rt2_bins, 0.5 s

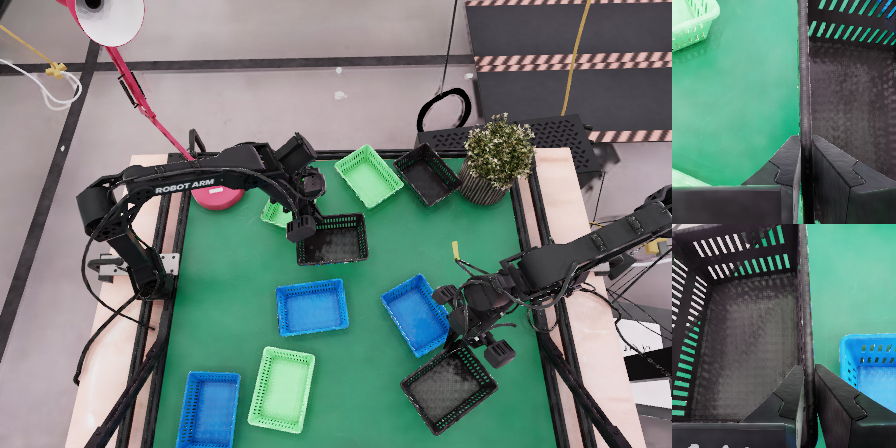R -155 -197 126, -51 48 -71, 81 54 -22, 5. L 126 69 130, -14 -53 -84, -97 -8 22, 5. Camera -265 2 1005, 40 3 -92, 0 -100 -3

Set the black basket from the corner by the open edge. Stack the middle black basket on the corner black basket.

0 127 150 129 128 128 135 255 108 140 128 128 128 137 255
